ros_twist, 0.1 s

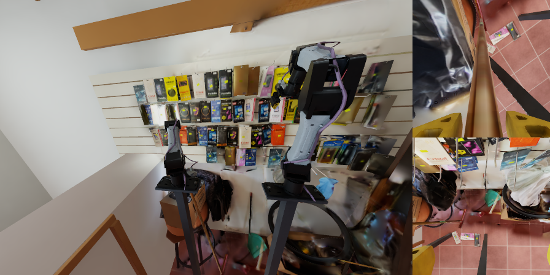R 277 -286 571, 49 2 -87, 2 -100 -1, 82. L 239 309 9, 0 -22 -98, -53 -83 19, 30. Camera -416 12 672, 91 18 -36, 16 -98 -7

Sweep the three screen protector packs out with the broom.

right_twist: {linear: {x: 0.000, y: 0.000, z: 0.000}, angular: {x: 0.00, y: 0.00, z: 0.00}}
right_gripper: {position: 0.083}
left_twist: {linear: {x: 0.000, y: 0.000, z: 0.000}, angular: {x: 0.03, y: 0.03, z: 0.03}}
left_gripper: {position: 0.071}
